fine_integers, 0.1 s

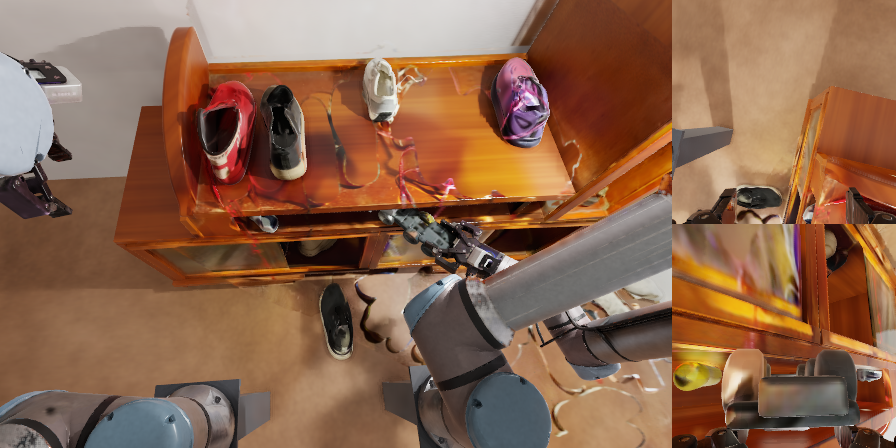R 404 -309 574, 67 72 -21, -73 68 0, 72. L 340 351 991, -1 4 -100, 98 21 0, 87. Camera 66 -3 1420, 41 -5 -91, -7 -100 2
40376,-30929,57398,-7243,16712,5892,7190,34029,35096,99067,-19504,-24224,-355,8669

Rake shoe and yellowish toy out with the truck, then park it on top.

39569,-33250,57498,-6846,16833,5572,3216,34035,35097,99073,-19508,-24218,-328,8760
